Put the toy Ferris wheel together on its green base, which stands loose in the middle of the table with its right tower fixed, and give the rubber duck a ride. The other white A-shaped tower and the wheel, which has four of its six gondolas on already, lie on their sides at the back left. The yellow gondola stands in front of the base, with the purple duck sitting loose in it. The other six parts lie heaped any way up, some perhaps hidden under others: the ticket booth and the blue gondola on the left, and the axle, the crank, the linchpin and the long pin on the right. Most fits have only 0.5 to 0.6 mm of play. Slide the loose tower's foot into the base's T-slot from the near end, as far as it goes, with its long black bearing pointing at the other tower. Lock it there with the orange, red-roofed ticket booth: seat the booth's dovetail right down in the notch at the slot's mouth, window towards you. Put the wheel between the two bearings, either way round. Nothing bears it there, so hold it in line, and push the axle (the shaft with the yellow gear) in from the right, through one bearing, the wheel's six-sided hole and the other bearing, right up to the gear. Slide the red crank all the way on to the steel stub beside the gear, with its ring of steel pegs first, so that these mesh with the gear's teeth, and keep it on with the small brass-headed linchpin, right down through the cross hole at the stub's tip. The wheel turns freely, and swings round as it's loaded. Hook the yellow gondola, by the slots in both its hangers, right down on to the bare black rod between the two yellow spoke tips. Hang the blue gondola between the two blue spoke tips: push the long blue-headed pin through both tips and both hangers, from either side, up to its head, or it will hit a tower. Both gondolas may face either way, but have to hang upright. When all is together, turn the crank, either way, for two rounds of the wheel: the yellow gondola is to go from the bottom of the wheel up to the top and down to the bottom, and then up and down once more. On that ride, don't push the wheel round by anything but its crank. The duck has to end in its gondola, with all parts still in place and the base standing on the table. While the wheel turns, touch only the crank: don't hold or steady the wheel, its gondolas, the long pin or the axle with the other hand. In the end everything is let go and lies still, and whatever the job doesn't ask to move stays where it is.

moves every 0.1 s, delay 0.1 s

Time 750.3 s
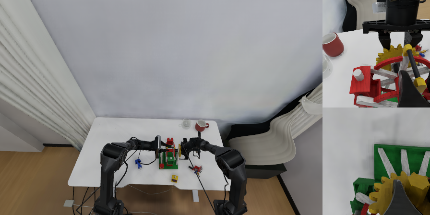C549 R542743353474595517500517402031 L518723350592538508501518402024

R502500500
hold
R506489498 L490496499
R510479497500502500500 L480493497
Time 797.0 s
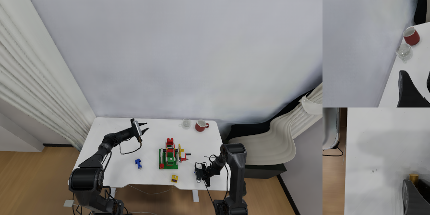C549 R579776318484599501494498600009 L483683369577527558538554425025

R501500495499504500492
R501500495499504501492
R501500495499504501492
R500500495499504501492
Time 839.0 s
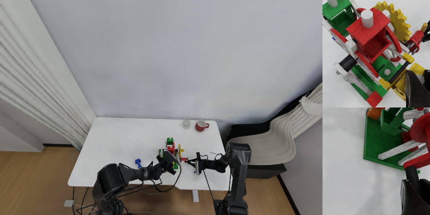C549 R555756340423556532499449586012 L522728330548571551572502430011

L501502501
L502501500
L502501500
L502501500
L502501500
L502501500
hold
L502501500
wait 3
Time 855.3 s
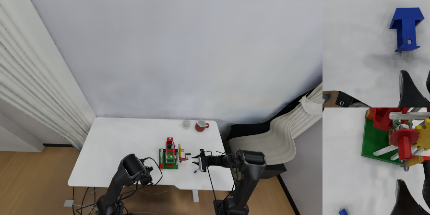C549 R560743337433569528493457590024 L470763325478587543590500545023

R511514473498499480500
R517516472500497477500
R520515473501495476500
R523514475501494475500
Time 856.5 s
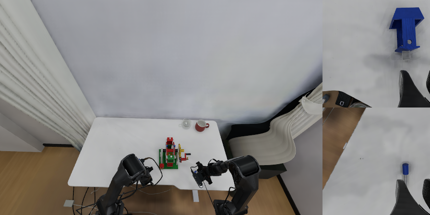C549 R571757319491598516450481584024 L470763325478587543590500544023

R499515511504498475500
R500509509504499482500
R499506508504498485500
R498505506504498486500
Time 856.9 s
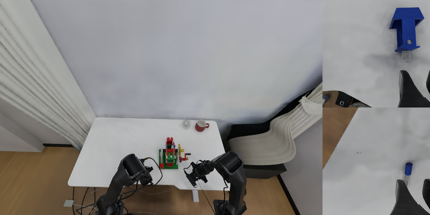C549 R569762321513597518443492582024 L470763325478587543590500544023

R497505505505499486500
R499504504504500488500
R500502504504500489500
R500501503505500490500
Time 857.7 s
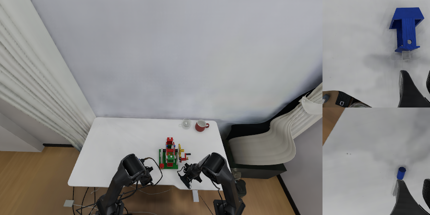C549 R564765323531591526438499578024 L470763325478587543590500544023

R504498502502501495500
R506497502502501497500
R506497502502501497500
R506497502501501497500
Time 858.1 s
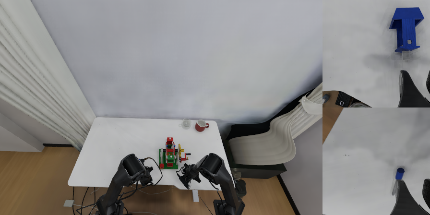C549 R564766323534590527439499579024 L470763325478587543590500544023

R506497502501500497500
R505498502501500497500
R505497502502500497500
R505497502502500497500
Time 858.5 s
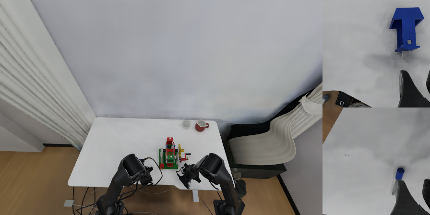C549 R564766323534590527438499579024 L470763325478587543590500544023

R506497502
R506498502
R506498502
R506498502
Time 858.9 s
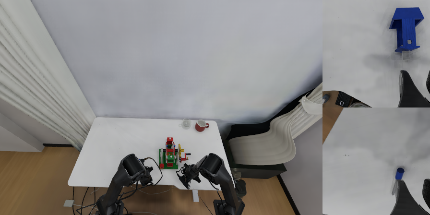C549 R564766323534590527439499579024 L470763325478587543590500544023

R506497502
R506497502
R505498502
R504498501
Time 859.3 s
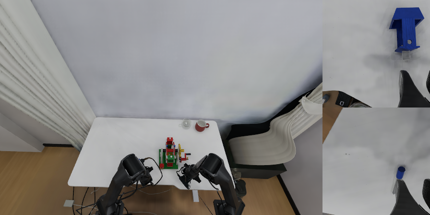C549 R564765323535590528439499579024 L470763325478587543590500544023

R504498501
R507507505 L499508505
R510514508 L497515509
R509513508 L496515508
R507512508 L497515509
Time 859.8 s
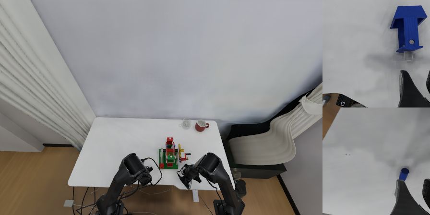C549 R566768324536589528438500579024 L469765326478588543590501544023

R505512507 L499514510
R504512506 L498513510
R503508505 L498509509
R502507505 L498507509
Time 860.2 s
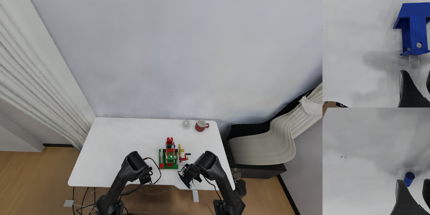C549 R568772326537589528438500579024 L468770327478588542590501544023

R502507504 L498507509
R503507504 L498507509
R503507504 L498507509
R503507504 L498508509
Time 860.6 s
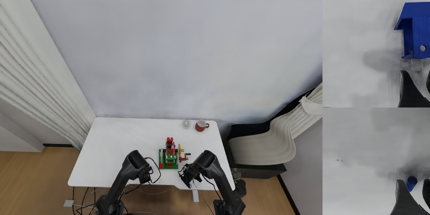C549 R569774326537589528438500579024 L468772328479588542590501544023

R502506504 L498506508
R501503503 L499504507
R501502502 L499502506
R501502501 L499501506
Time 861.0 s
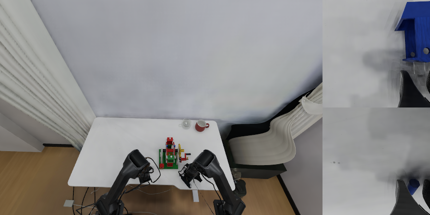C549 R569776327537589529438500579024 L467773329479588542590501544023

R501502501 L499501506
L499501505
L499501505
L499501505
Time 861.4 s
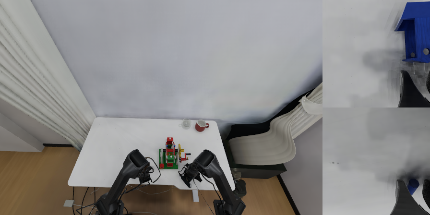C549 R569776327537588529439500579024 L467773329479588542590501544023

L499501505
L499501505
L499501505
L499501505
L499501505
L499501504
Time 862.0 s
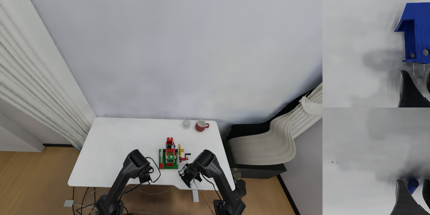C549 R569776327536588529438499579024 L467773329478588542590501544023

L500500503
L500500501
hold
hold
R501501500499500500476 L500500501501500500476
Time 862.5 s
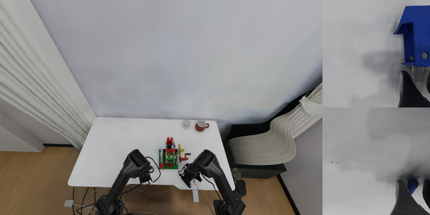C549 R569776327536588529438499579024 L467774330478588543590501544023

R500501500499500500476 L500500502501500500476
R501502498499500500490 L499501502501500500490
R501502498499500500490 L500500501500500500490
R501501498499500500490 L500500501500500500490
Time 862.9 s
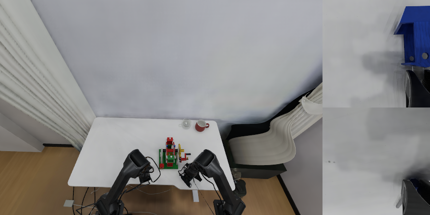C549 R569776328536588529438499579010 L467774331478587543590500544011

R502501498
R502502498
R501502498
R501501498
R501501498
R501502498
R501502498
R501501498
R502501498
R501502498
R505493495 L500491499
R508483493 L500481498
R510475492 L500472498
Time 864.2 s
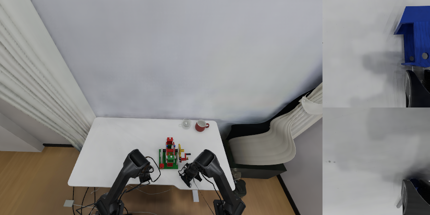C549 R570775328536589529438499578010 L468772331478587544590500544011

R511470492 L499468498
R508478494 L498479495
R506487496 L498490495
R504493498 L498497494
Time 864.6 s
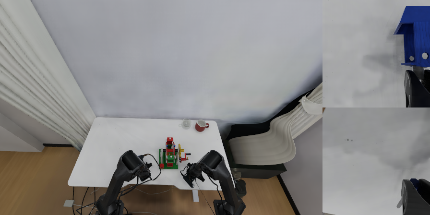C549 R572768326535589529437499578010 L468764332479587545590500544011

R503495498 L499498495
R503496499 L499498496
R503495499 L499498496
R503495499 L499498496
R502496499 L499498496
R503496498 L500498496
R503496498 L500498496
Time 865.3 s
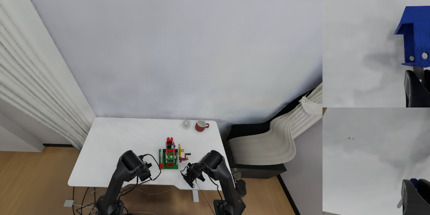C549 R572768326535589529437500578010 L468764332478587544590500544011

R503496498 L500498497
R502496499 L500498497
R502496499 L500498497
R502495499 L500499497
R502496499 L500499497
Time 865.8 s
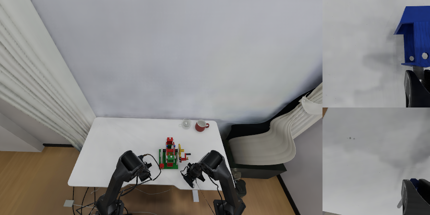C549 R572768326535589529437500578010 L468764332478587544590500544011

R502496499 L500499497
R502495499 L499499497
R502495499 L500499497
R502496499 L500499497
R502496499 L500499498
R502496499 L500499498
R504491503503507501490 L506498497500499495490
R505486506505512501490 L512496497500498490490
R507481509508518502490 L518494494498496483490
R509477512509521502490 L522493491497495479490
R510475512510523503490 L523492486495494477490
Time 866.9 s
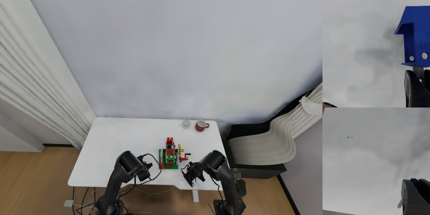C549 R573765326537589528447496585010 L472763331488590543588490547011

R510474511510524503491 L521491482493493478490
R510475508510525503491 L516490475489491480490
R510475507509526503491 L511489471486490482490
R510476505508526504491 L505488468484488485490
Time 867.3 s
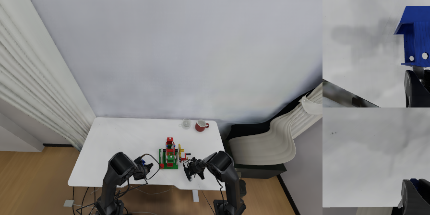C549 R575759330541588526470486594010 L478760325506594534579474556011

R509477503507526504491 L502487467483488487490
R508478500507526505491 L501484468483487488490
R507480499506526505491 L501482470483486489490
R506482498506526506491 L505478475483485489490
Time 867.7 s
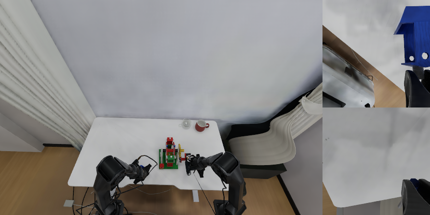C549 R578753331543588521497478597010 L479754315517597519565475572011

R504483497505526506491 L509474479483485488490
R503484496505526506491 L514468486484485488490
R502485496504525506491 L520463493486487486490
R501489496503518504491 L516471497490491490490
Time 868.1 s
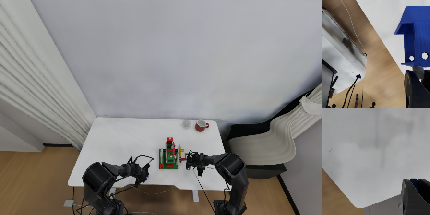C549 R579749330542590514525473593010 L483745309528596506548481586011

R501490497503516504491 L516470500492493490490
R500491497503516504491 L519466503493493489490
R500490498503518505491 L522460505493492488490
R500491498502513503491 L516471503494494491490
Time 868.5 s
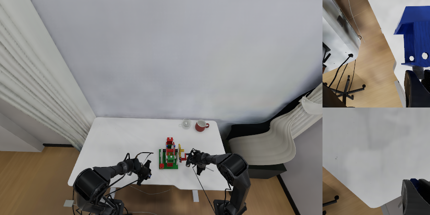C549 R579748329539591510542473586010 L488735310538592500539484591011

R500492498502512503491 L516471504494495491490
R499492498502514504490 L517466505494495489490
R499491498502516505490 L520459507494494487490
R499492498502513504490 L516467505495496490490
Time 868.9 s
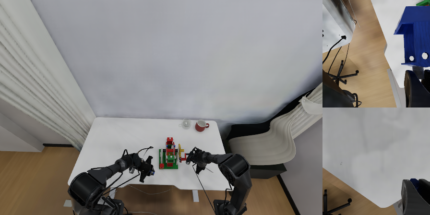C549 R578747329537593507554473580010 L494725312548588497532485594011

R498492497502513503490 L517468506495496490490
R498492498502514503490 L519465508494496489490
R497492498502516504490 L522459510494495487490
R498493499501513504490 L517467507495496489490
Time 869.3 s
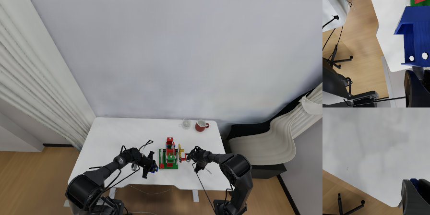C549 R578746329534594503565474571010 L499715315557582495526487596011

R498493498501514504490 L519470510495496488490
R497493498502515504490 L522470516494496487490
R496492499502517505490 L526467521493495485490
R497493499502512504490 L519478514494497490490
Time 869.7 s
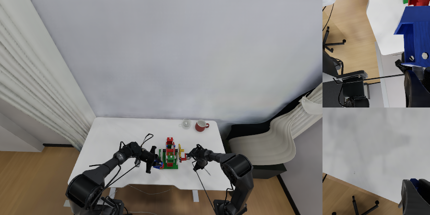C549 R577745329530595500576476561010 L505705319568574495520489597011

R497493499501512504490 L519484518494496490490
R496493499501514504490 L522488524494495489490
R495493500502516504490 L526487532493493487490
R496493499501513503490 L520490524495495490490
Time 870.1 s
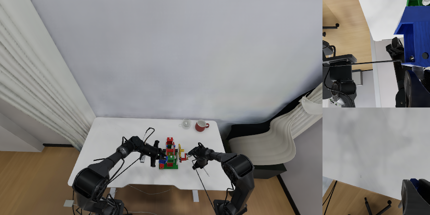C549 R576745329527596498584478550010 L512700327576565494513493599011

R496493499501513504490 L518492525495496490490
R497493500501513504490 L517494525496496490490
R496493500501513504490 L517494526496495490490
R496493500501512503490 L515494523496495491490
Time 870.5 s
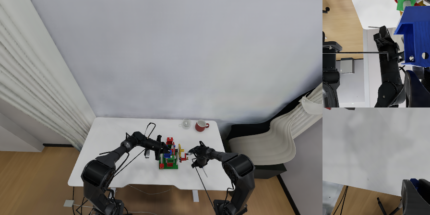C549 R575745329523597495590480538010 L518699336582557497506497600011

R497493499501509503490 L512495518497497492490
R497493499501509503490 L509499513498498494490
R496493500501509503490 L507503510499499495490
R496493500501509503490 L505504507499499496490
